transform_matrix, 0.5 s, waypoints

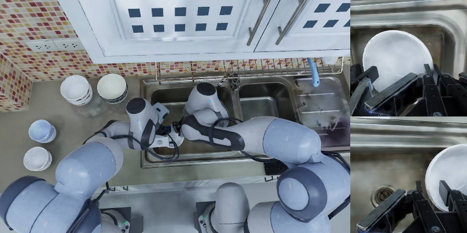R 381 -112 128, -18 22 -96, 0 97 22, 32. L 377 -7 123, -4 -19 -98, 2 98 -19, 8. Camera 58 -53 1210, 35 -2 -93, -6 -100 0
right matrix: -0.984 0.005 -0.179 0.381 -0.036 0.974 0.222 -0.112 0.176 0.224 -0.959 0.128; gripper: 0.032
left matrix: -0.999 0.021 -0.045 0.377 0.029 0.981 -0.192 -0.007 0.040 -0.194 -0.980 0.123; gripper: 0.008

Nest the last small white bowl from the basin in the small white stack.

right matrix: -0.984 0.005 -0.180 0.385 -0.036 0.974 0.222 -0.119 0.177 0.225 -0.958 0.165
left matrix: -0.999 0.023 -0.036 0.378 0.030 0.979 -0.200 -0.007 0.031 -0.201 -0.979 0.115; gripper: 0.000
